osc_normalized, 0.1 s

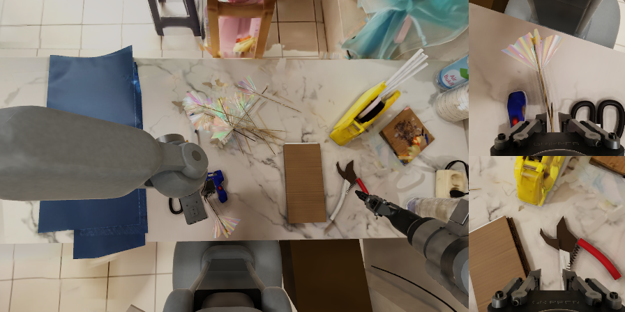R 284 -365 113, 40 9 -91, -35 -90 -25, 27. L 274 69 44, -20 -7 -98, -34 94 0, 16. Camera 295 2 720, 15 -3 -99, 0 -100 3

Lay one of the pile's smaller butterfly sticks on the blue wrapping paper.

[-0.002, 0.001, -0.001, -0.002, 0.002, 0.005, 0.44, -0.004, 0.002, -0.004, 0.000, 0.000, 0.000, 0.67]
